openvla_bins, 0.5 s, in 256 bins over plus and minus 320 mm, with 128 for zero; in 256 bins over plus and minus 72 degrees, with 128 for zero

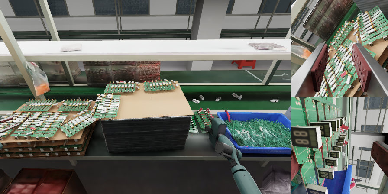R 411 167 890, 1 -34 94, 0 -94 -34, 66. L -512 98 529, 27 -24 93, 59 80 3, 24. Base. Camera 715, -1 -83 -56

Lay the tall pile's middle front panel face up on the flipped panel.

128 126 125 130 128 128 254 128 128 128 128 128 128 70 128 128 128
